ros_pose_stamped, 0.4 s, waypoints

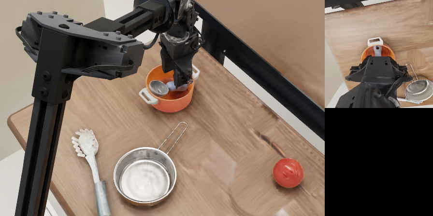R 368 183 57, 2 0 -100, -20 -98 -1, 34. Camera 45 -179 617, 37 46 -81, 78 -63 0
pose: {position: {x: 0.3683, y: 0.1834, z: 0.0571}, orientation: {x: -0.995, y: 0.099, z: -0.011, w: 0.002}}
gripper: {position: 0.0336}

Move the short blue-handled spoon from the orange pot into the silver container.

pose: {position: {x: 0.3656, y: 0.1831, z: 0.0269}, orientation: {x: -0.996, y: 0.087, z: -0.003, w: -0.003}}
gripper: {position: 0.0331}
